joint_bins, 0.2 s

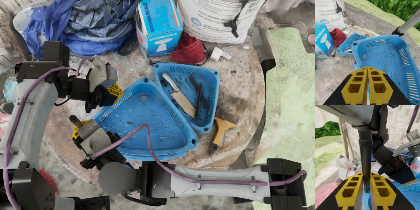R joints 80 114 87 17 43 8, 208 227 265, 80 59 -13, 59 -81 -1, 11. L joints -5 97 80 -68 62 69, 305 135 214, -4 -88 -47, -97 -8 23, 0. Camera 62 100 830, 31 -10 -95, -12 -99 7

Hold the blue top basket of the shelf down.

128 128 127 131 129 127 0 128 128 128 128 128 128 0
